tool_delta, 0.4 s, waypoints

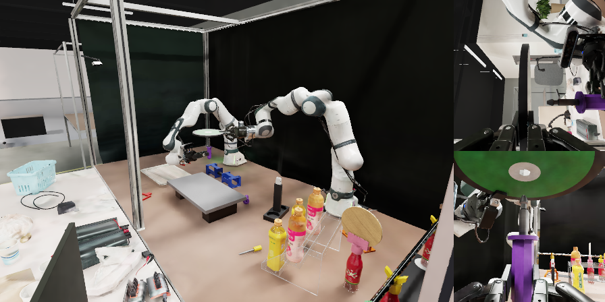R -125 496 1634, 87 -26 -42, -44 -2 -90, 28. L -38 354 1650, -98 -1 -19, -2 100 1, 11. Camera 755, 0 28 96, 100 0 0

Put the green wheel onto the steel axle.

R497503495501504502472 L498513498500500500489
